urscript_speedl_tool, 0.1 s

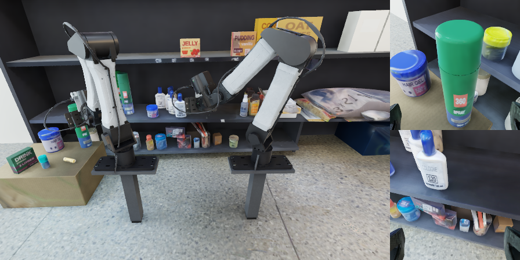R 9 318 836, -23 44 87, 96 -2 27, 85. L -499 353 803, -69 31 65, 68 -2 73, 93. Camera 439, 0 46 89, 100 0 0

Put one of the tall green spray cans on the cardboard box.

halt
